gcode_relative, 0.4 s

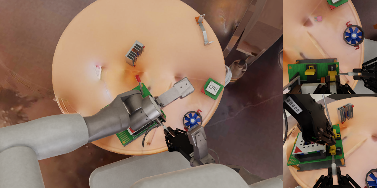R 239 -101 85, 80 36 -48, 26 -93 -26, 9. L 302 -87 123, 8 -27 -96, -96 -26 0, 11. Camera 113 32 1304, 22 -7 -97, -30 -95 0

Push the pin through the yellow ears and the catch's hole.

T1 G91 G1 X5.8 Y1.9 Z0.0 A0.0 B0.0 C0.0 S0.0
T2 G91 G1 X0.0 Y0.0 Z0.0 A0.0 B0.0 C0.0 S0.0
